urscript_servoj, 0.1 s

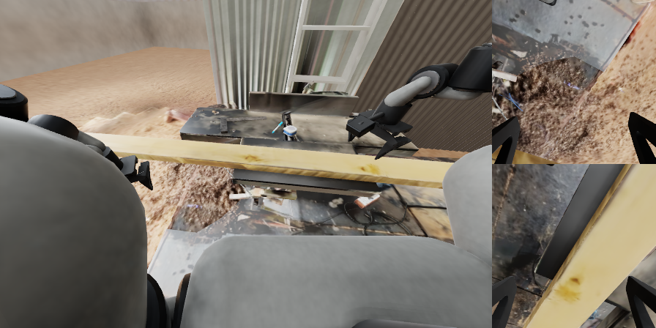R joints -31 107 -12 -137 14 2 -81, 410 -297 194, -1 0 -100, 93 37 -1, 89. L joints -71 107 -71 -117 -31 -60 -52, 280 369 144, -1 0 -100, -41 91 0, 89. Torso joints 600. Base. Camera 65 61 476, 69 0 -72, 0 -100 0
servoj([-0.5464, 1.8753, -0.2150, -2.3828, 0.2388, 0.0350, -1.4101]) # right
rq_move(2) # right
servoj([-1.2422, 1.8632, -1.2312, -2.0444, -0.5450, -1.0530, -0.9080]) # left
rq_move(2) # left
set_torso([0.600])
set_base([0.000, 0.000, 0.0000])

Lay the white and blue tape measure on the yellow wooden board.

set_base([0.009, -0.002, 0.0084])
